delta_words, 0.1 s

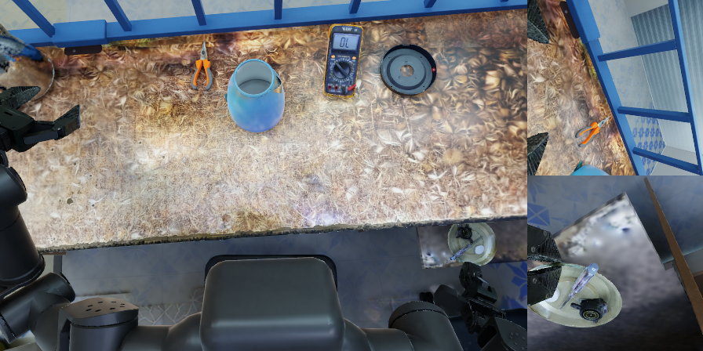R 607 1192 -32, 24 76 60, 28 -65 71, 4. L -438 724 337, 33 58 75, 91 1 -41, 95. Camera 1271, -2 98 21, 100 2 0

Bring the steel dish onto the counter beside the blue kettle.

R left 22 up 30 near 38 tipnear 1 ccw 9 close 4
